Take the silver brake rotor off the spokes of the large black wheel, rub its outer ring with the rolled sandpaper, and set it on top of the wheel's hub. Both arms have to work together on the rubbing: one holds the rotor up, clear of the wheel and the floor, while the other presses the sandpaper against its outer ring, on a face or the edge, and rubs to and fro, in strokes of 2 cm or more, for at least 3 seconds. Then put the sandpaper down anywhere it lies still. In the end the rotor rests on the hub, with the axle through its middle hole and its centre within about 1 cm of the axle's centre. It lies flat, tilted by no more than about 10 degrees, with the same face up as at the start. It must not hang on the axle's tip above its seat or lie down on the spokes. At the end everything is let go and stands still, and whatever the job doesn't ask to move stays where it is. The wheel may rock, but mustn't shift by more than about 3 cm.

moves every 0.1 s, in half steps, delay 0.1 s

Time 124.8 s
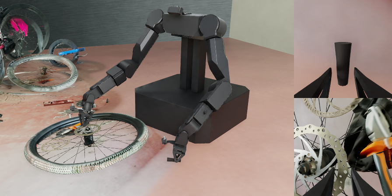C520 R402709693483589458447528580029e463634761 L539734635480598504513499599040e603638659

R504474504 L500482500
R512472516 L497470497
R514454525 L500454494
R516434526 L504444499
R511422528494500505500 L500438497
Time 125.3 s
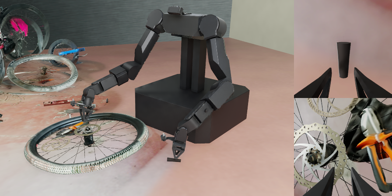C520 R403701697484590460447526580029e468638766 L539727635482598504513499599040e606638659

R510424529494500505500 L496436496
R506444524496500504500 L496450496
R503464519 L499466496
R499486514 L504486499
R496500514 L504496499
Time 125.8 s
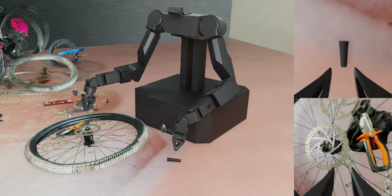C520 R406687701483589457445527579029e474643773 L538716635480598503513500599040e612637660

R501508513 L507500499
R499508514 L507500499
R499508514 L507500499
R499508514 L504502499
R501506510
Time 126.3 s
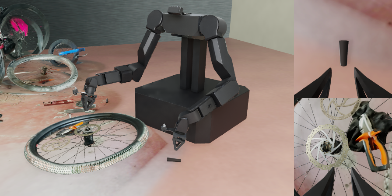C520 R406687701483589457445527579029e474643773 L539715635480598503513500599040e613637660

R500504503
hold
hold
hold
hold
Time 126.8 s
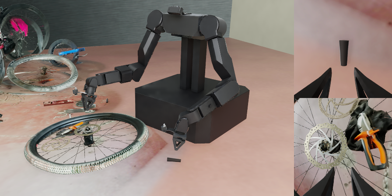C520 R406687702483589457446527579029e474643774 L539715635480598503513500599040e613637660

hold
hold
hold
hold
hold
